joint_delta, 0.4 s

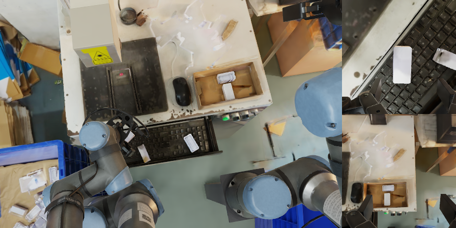R joints -79 -59 -98 -85 84 8, 382 -336 502, 47 -1 -88, 1 -100 2, 87. L joints -74 -72 -160 -34 84 67, 260 161 15, 10 -8 -99, -79 -62 -3, 75. Camera 78 8 1013, 25 -4 -97, -17 -99 0

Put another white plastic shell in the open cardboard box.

L523385463648497538499
